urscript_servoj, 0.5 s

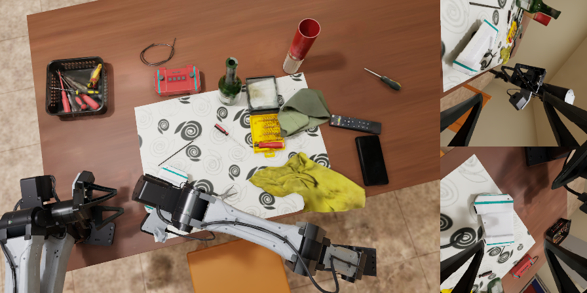R joints 77 134 131 -59 1 -88, 134 147 143, 12 45 -89, 24 85 46, 97. L joints 16 28 23 -76 78 -34, 97 256 175, 30 -93 -21, 46 -5 89, 97. Camera 102 -18 946, 22 2 -98, 10 -99 0
servoj([1.3376, 2.3351, 2.2815, -1.0353, 0.0165, -1.5380]) # right
rq_move(2) # right
servoj([0.2860, 0.4947, 0.3977, -1.3265, 1.3630, -0.5876]) # left
rq_move(2) # left

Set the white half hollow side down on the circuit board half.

servoj([1.3377, 2.3688, 2.2883, -1.0427, 0.0156, -1.5380]) # right
rq_move(0) # right
rq_move(0) # left
